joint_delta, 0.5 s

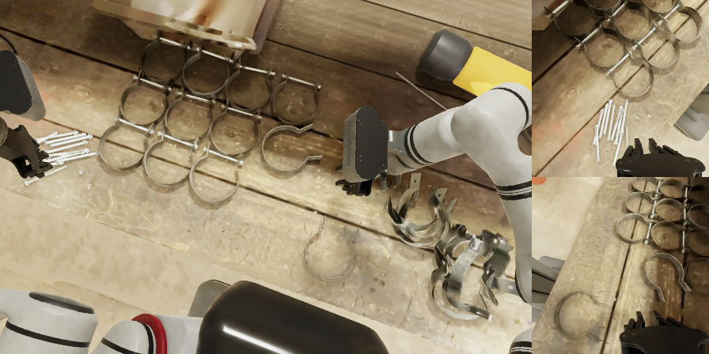R joints 73 94 -104 -65 -99 -98 124, 349 -19 86, -11 35 -93, 96 29 0, 19. L joints 6 -44 77 87 84 98 -128, 197 484 99, 2 -8 -100, -72 -69 4, 16. Camera 124 46 855, 22 8 -97, 33 -94 0

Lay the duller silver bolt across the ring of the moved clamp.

R451439524470529463462501 L544461511426540463619499
